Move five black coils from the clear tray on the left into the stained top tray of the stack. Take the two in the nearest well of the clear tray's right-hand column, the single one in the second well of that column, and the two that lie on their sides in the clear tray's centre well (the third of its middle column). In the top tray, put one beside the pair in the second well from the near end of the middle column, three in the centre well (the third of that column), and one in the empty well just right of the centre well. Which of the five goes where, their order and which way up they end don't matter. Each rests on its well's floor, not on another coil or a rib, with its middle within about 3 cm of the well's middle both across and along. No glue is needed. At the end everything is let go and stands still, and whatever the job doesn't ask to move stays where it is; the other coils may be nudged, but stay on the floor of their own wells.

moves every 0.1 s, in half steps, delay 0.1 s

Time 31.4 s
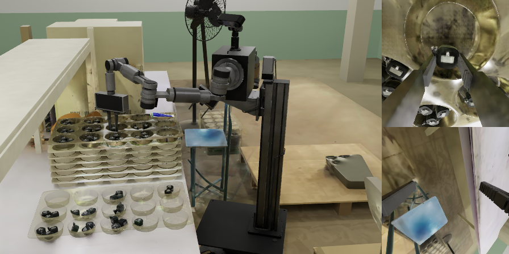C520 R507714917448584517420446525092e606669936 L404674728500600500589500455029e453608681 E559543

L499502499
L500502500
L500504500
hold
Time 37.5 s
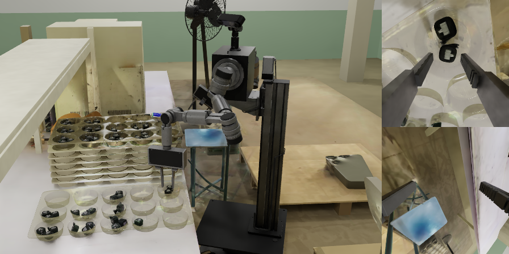C520 R506714916448584516420446525092e605669937 L471715662500600500595500470041e532628629 E559543

L500510500
L500508500
L500508500
L501508499
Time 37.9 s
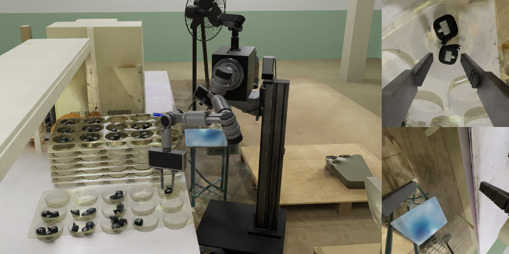C520 R506714916448584516420446525092e605669937 L471718662500600500595500470041e532628629 E559543

L501506499
L500506500
L500506500
L500504500
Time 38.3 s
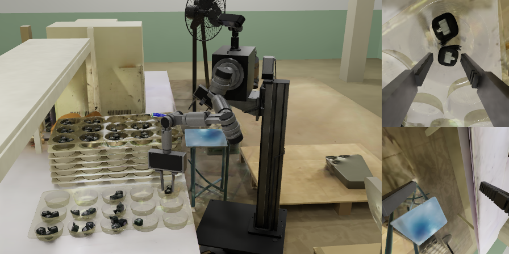C520 R506714916448584516420446525092e605669937 L471719661500600500595500470041e531628629 E559543

L500504500
L500504500
L500504500
L500504500
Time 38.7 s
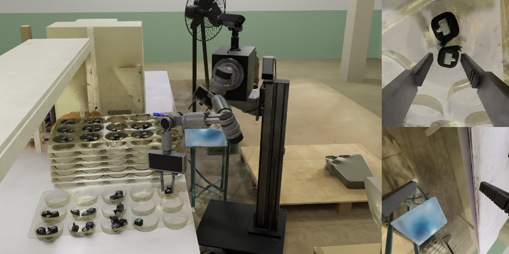C520 R506714916448584516420446525092e605669937 L471720662500600500595500470041e531627629 E559543

L500504500
L500504500
hold
L500502500
